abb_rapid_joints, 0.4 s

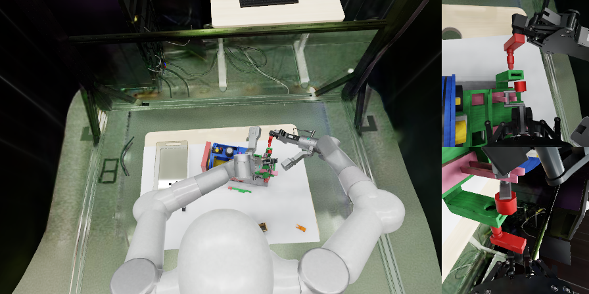R joints 66 48 -101 -49 -38 -40 -28, 591 -242 170, 54 73 -42, 11 43 89, 12. L joints -56 0 78 -75 -117 19 51, 465 -205 166, 39 -51 -77, -21 -86 46, 12. Camera 30 4 1229, 43 -1 -90, -6 -100 -2
T_ROB_R: MoveAbsJ [66.2,48.1,-100.6,-48.9,-38.5,-39.6,-28.4], vmax, fine, tool0;
T_ROB_R: g_MoveTo 11.9;
T_ROB_L: MoveAbsJ [-56.4,0.4,77.6,-74.7,-117.0,18.5,50.6], vmax, fine, tool0;
T_ROB_L: g_MoveTo 11.7;

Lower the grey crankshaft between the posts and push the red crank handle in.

T_ROB_R: MoveAbsJ [66.3,48.3,-100.4,-49.0,-38.3,-39.3,-28.3], vmax, fine, tool0;
T_ROB_R: g_MoveTo 0.0;
T_ROB_L: MoveAbsJ [-56.8,0.7,78.2,-74.9,-117.3,18.2,50.5], vmax, fine, tool0;
T_ROB_L: g_MoveTo 0.0;
